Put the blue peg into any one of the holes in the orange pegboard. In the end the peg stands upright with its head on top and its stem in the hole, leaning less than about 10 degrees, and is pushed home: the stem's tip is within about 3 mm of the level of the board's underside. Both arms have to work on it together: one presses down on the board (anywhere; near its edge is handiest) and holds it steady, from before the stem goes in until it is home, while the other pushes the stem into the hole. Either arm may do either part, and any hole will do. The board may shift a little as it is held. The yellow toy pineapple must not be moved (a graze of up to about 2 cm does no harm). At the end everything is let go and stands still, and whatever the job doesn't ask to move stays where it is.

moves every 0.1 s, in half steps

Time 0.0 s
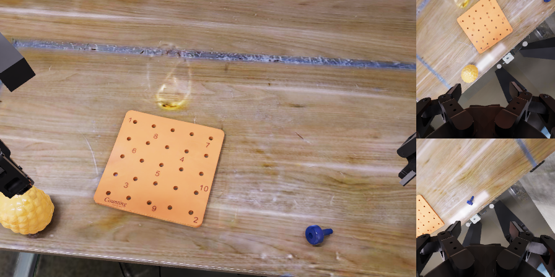C562 R562612291499600499569500428085 L439609304502600504569502428085

L505504506500502498500
L514512519498506496500
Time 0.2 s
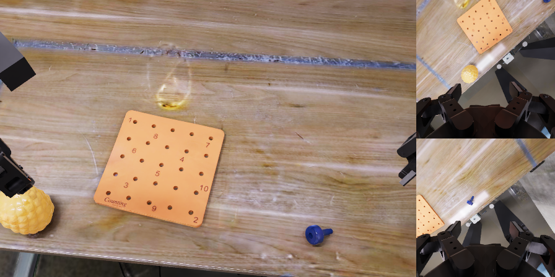C562 R562612291499600499569500428085 L439610305503600504569501427085

L530526539497514492500
L544542560495520486500
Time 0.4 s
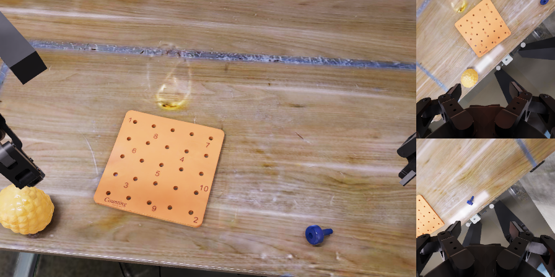C562 R562612291499600499569500428085 L442612309505600503565499424085

L554560579494528482500
L558576593496532478500
